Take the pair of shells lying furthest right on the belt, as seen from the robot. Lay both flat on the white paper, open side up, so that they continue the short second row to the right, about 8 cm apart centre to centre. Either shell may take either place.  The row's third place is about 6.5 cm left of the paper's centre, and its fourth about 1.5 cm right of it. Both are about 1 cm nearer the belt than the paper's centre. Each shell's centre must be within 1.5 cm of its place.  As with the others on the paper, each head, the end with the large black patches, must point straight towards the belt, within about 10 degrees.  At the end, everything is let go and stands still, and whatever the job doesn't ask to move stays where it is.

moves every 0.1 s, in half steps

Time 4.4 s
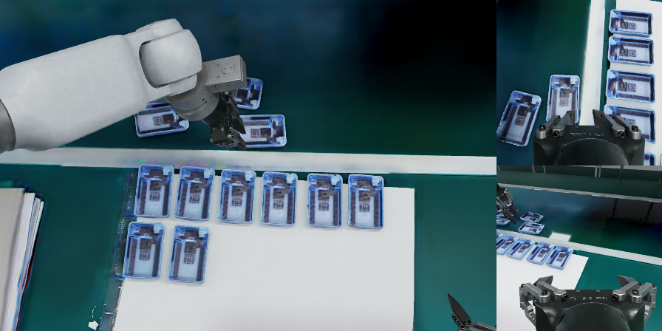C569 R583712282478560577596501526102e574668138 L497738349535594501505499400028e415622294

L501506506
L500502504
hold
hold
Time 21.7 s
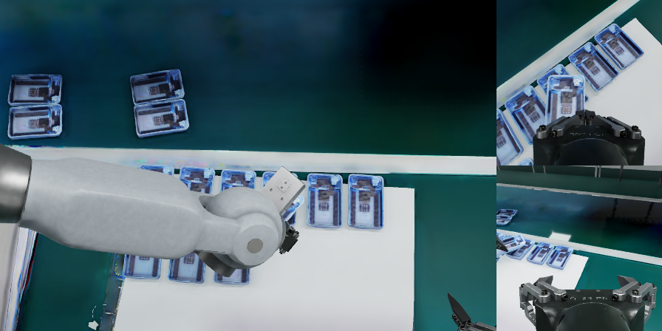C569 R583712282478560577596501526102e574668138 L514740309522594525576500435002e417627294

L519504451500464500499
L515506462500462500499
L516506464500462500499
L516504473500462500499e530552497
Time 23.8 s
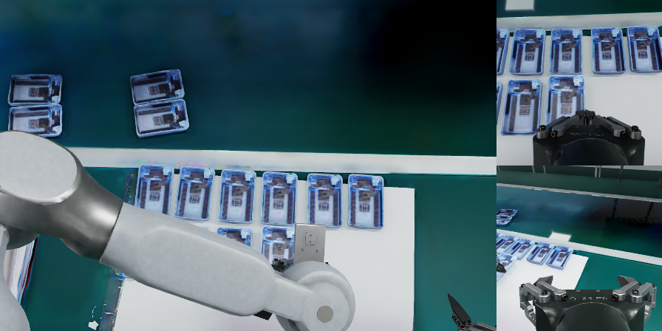C569 R583712282478560577596501526102e574668138 L519746295503594534600500491002e435644294

L500530500
L500520500
L500514500
L503508501500500500524
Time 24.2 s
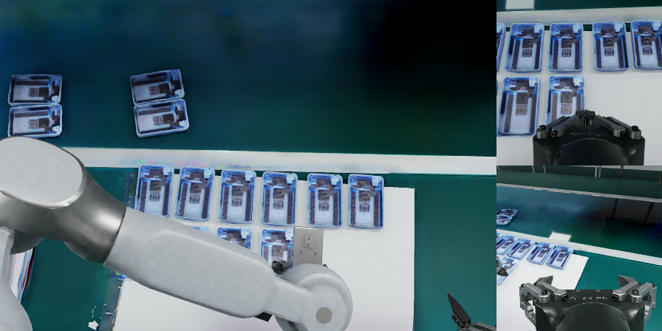C569 R583712282478560577596501526102e574668138 L519750295503594534600500492002e436647294

L502504499500500500524
L502500499499500498520
L502500499499500498505
hold
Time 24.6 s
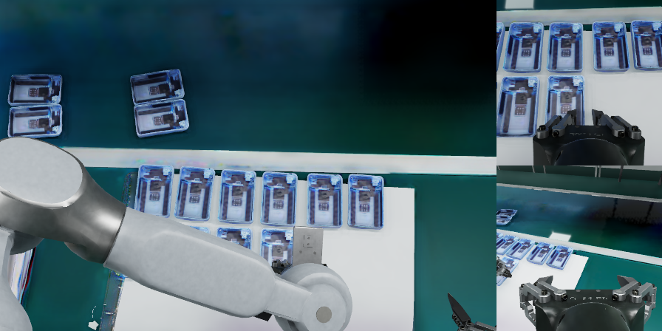C569 R583712282478560577596501526102e574668138 L519751295503594534600499492025e436647294

hold
hold
L499476498500500500522
L496452497500500500522
L490422493500502500537
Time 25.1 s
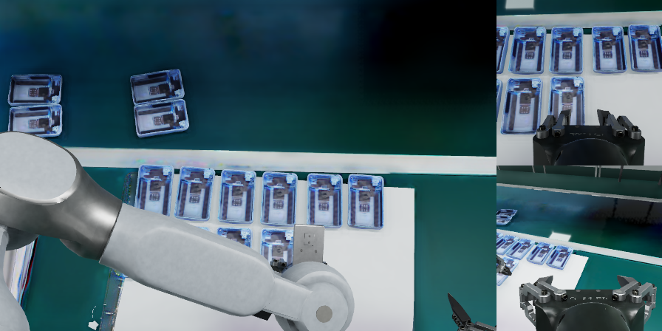C569 R583712282478560577596501526102e574668138 L518745295503594533600500492048e434643295

L483410488500500500525
L468404475502502499519
L456404463502502499507e464424508
L471442471e479446507
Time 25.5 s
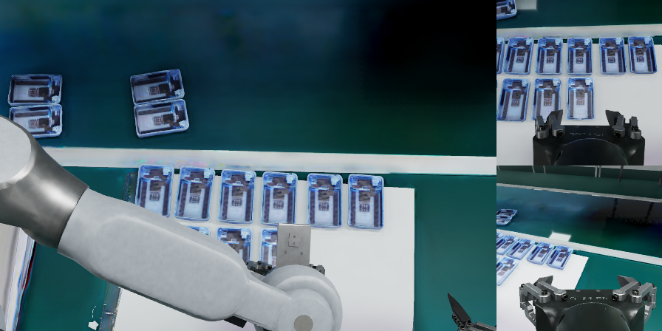C569 R583712282478560577596501526102e574668138 L512728290503594533600500492070e429633296

L492478493
L496500500
hold
hold
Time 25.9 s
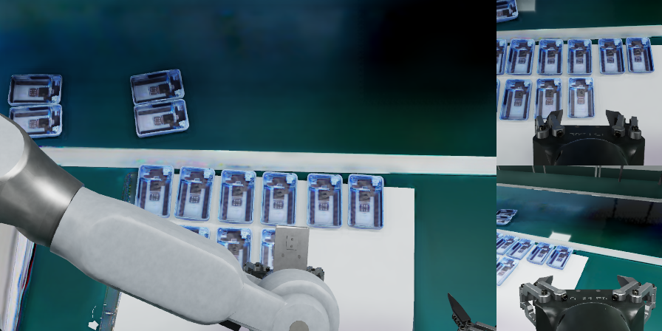C569 R583712282478560577596501526102e574668138 L512726289504594534600499491071e428631296

hold
hold
hold
hold
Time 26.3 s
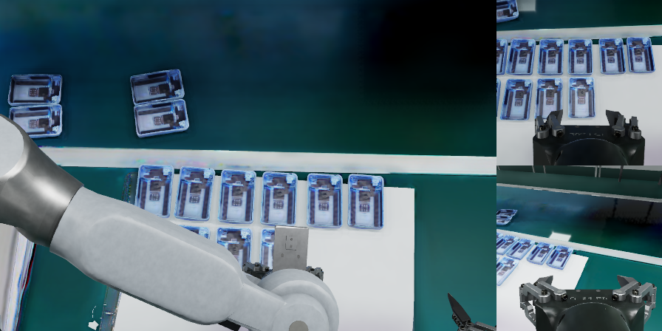C569 R583712282478560577596501526102e574668138 L511726289503594534600500491071e428631296

hold
hold
hold
hold
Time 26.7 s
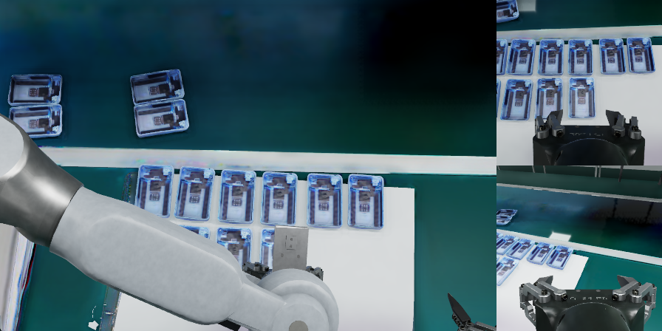C569 R583712282478560577596501526102e574668138 L511726289503594534600500491071e428631296

done
